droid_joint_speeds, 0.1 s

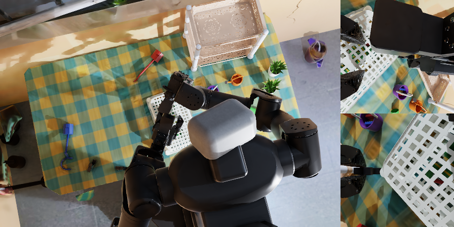R joints -31 -6 67 -77 85 16 89, 408 -19 57, 28 -27 -92, 68 73 -1, 14. L joints 35 22 -20 -129 -1 40 -5, 268 74 81, 59 -41 -70, -57 -82 0, 51. Camera 19 146 1798, 15 -4 -99, -24 -97 0

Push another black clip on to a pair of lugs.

[0.02, 0.03, 0.02, 0.01, 0.02, 0.03, 0.01, 1.00, 0.00, 0.00, 0.00, 0.00, 0.00, 0.00, 0.00, 0.46]
